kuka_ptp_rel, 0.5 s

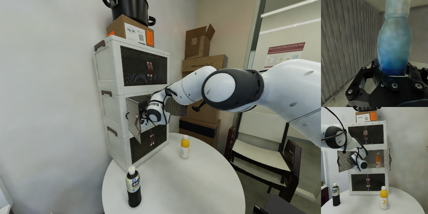R joints -4 54 15 -69 120 139 39, 909 195 378, 76 65 1, 65 -76 0, 64. Camera 164 339 612, 82 -51 -25, -53 -85 -1

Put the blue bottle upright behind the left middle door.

PTP_REL {A1 0.21, A2 -0.02, A3 -0.35, A4 0.09, A5 0.13, A6 -0.10, A7 0.19}
GRIP(23.8)
